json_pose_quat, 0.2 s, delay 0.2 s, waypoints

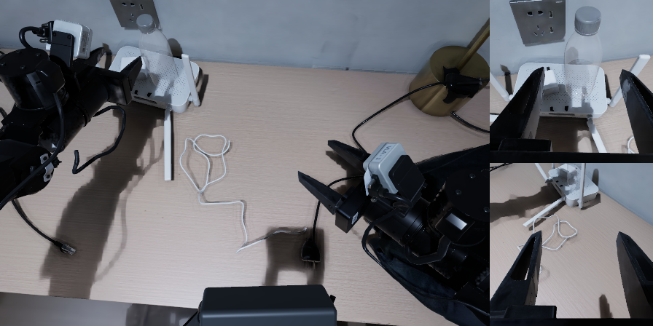R 312 -101 254, 68 68 -26, 71 -71 0, 60. L 515 208 224, 90 -27 -33, -29 -96 1, 60. Camera 141 6 687, 37 -1 -93, -2 -100 0
{"right": {"position": [0.312, -0.101, 0.254], "rotation": [0.231, -0.733, -0.304, -0.563], "gripper": 0.060}, "left": {"position": [0.515, 0.208, 0.224], "rotation": [0.088, 0.807, -0.116, 0.572], "gripper": 0.060}}

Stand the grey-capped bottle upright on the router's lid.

{"right": {"position": [0.312, -0.100, 0.255], "rotation": [0.233, -0.730, -0.306, -0.565]}, "left": {"position": [0.443, 0.258, 0.254], "rotation": [0.090, 0.784, -0.111, 0.604]}}
